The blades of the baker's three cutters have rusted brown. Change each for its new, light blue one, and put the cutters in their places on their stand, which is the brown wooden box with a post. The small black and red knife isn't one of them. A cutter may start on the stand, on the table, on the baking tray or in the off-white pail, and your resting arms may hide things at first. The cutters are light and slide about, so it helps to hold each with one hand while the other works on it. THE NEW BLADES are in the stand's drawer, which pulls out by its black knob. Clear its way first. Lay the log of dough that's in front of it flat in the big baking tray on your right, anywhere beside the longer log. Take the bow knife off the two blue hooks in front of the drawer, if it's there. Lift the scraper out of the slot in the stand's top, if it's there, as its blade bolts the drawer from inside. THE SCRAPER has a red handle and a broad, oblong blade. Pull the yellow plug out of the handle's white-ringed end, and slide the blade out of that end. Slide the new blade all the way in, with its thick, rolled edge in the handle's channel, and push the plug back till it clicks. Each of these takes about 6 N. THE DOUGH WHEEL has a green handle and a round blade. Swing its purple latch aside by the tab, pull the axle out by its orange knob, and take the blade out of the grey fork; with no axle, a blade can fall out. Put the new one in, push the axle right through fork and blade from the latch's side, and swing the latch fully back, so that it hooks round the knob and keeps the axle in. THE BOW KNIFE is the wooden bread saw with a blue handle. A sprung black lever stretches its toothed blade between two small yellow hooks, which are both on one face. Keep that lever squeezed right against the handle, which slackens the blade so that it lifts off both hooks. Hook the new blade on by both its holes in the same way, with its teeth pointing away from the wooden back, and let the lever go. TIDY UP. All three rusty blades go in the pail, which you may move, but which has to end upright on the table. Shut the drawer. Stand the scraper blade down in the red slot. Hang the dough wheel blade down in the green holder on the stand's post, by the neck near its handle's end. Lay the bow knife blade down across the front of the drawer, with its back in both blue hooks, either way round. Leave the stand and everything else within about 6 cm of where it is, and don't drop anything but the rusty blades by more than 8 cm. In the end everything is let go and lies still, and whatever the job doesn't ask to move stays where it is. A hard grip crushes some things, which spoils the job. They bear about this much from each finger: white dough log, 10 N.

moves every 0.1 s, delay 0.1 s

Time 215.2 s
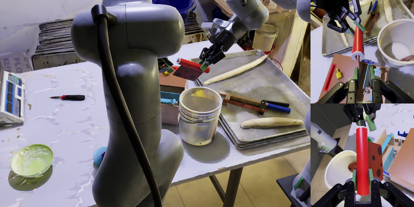C540 R544679522433550445459536583027e625585461 L516675516565571525508527404026e488574394

L505490511505500496500
L505489511505500496500
L505490510505500497500
L503492509503500498500
L502495507
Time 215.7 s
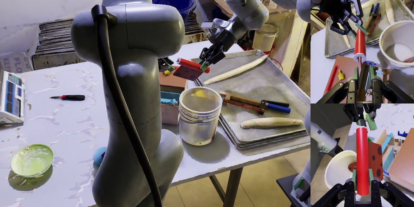C540 R544679522433550445459536583027e625585461 L517674517567569528508531405026e488574394

L502497505
L502499503
L501501501
L501502501
L500502501
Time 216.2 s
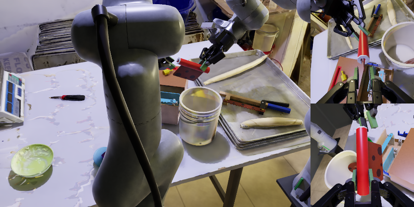C540 R544679522433550445459536583027e625585461 L517672518567568529508532405026e488574394

L500502501
hold
hold
hold
hold
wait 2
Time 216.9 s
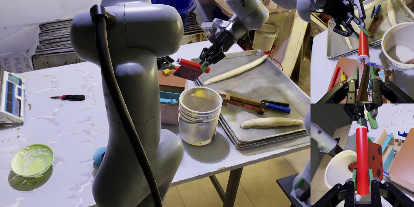C540 R544679522433550445459536583027e625585461 L517673519568568528509531405026e487574395

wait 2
L506508503500501501500
L513515506499501502500
L518521508
L521524509498502502500
L520523508498502502500
L518522508
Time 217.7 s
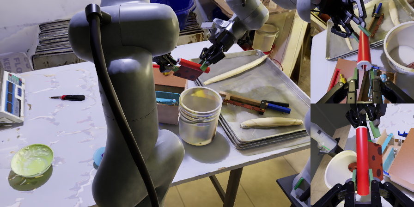C540 R544679522433550445459536583027e625585461 L523678521567568529508532406026e485575399

L512515505
L506509503
L502505501
L500502500
L500502499498501502500
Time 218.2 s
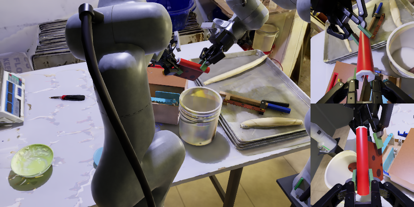C540 R544679522433550445459536583027e625585461 L526681523568568528508532405026e482577403

L500503498498501503500
L500503498
L501502499
L500501500500500500474
L499501500500500500474
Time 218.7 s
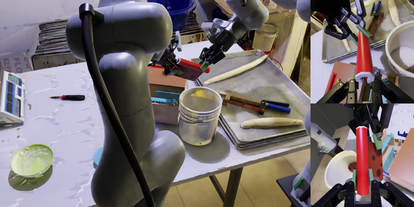C540 R544679522433550445459536583027e625585461 L526682523567569527506530405025e482577403

L498501500500500500476
L499500500500500500493
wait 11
L492496498
L484492496
L476488494
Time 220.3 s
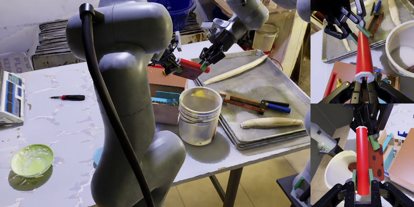C540 R544679522433550445459536584027e625585461 L526682523567569527507530405004e482577403

L470484492
L465482491
R501501498 L464480490
R501501498 L464480489502500502496
R502501498 L464480489502500503496
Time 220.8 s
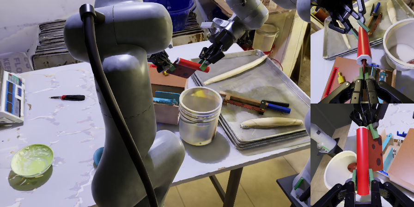C540 R544679522433550446459536584027e625585461 L518678521568568525507528404004e482576400

R502501498 L464479489503500503496
R502501499 L464479489503500503496
R502502499 L464480489503500503496
R502502499 L465480489502501502496
R502502500 L465480489502501502496
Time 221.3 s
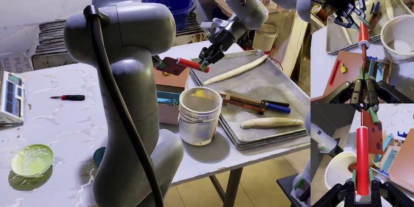C540 R544679522433550445459537583027e625585461 L506672518568568526508529404005e483574396

R502502500 L466480489502501502496
R503502500 L466480490502501502496
R502502501 L467480489502501503496
R502502500 L470480489502501502496
L476481489502502501496
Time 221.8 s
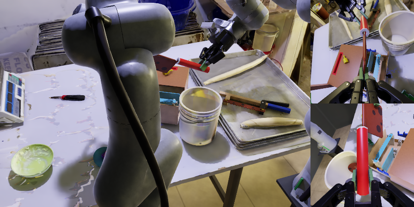C540 R545679522433550445459536584027e625585461 L493667516567569527509528405004e483574394

L488485490502502501496
L496489492502502501496
L502492493502503501496
L504494493502503501496
L504494493502503501496
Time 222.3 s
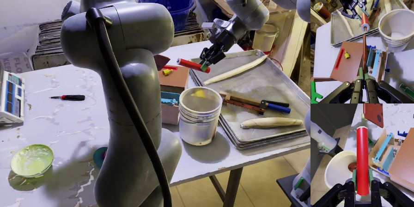C540 R545679522433550445459536584027e625585461 L489665516567569527509529405004e483573393

L504494494502503501496
L503495494
L502496495
L501499496
L501501497
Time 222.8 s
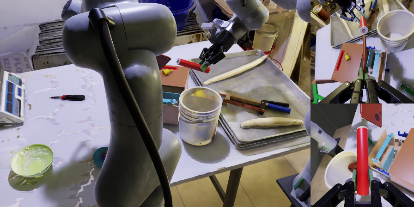C540 R544679522433549445458536583027e625585461 L490662514567569527506531405004e484573392

L501503498
L501503500
hold
L500500502
L500499503
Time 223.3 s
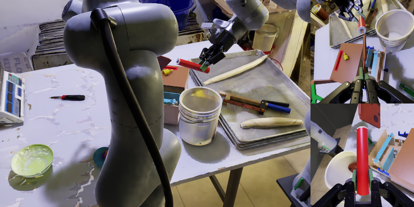C540 R544679522433550445458536583027e625585461 L490663513567570526506530405004e487573390

L500499503
L500499503
L500499503
L503499488497497503496
L505498474495495506496
L515492449489491514496
L523484428484488520496
L537474419481485526496
L546469417479483531496
L557473431480481535496
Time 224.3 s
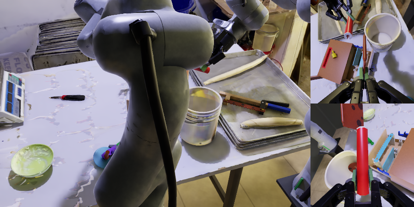C540 R544679522433550445458536583027e625585461 L498659498554581520511517402004e504572378

L564480445482480536496
L568501469484480535496
L569518488486481532496
L559530505489484526496
L548534518492487520496
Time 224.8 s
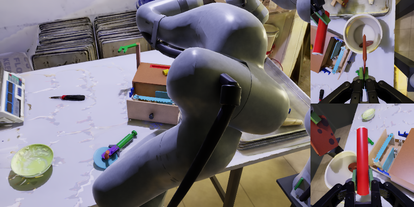C540 R544679522433550445458536583027e625585461 L527659481511599507530504405004e533583358

L530525523495490513496
L520516523496493508496
L511502519498496503496
L506492514
L504486510
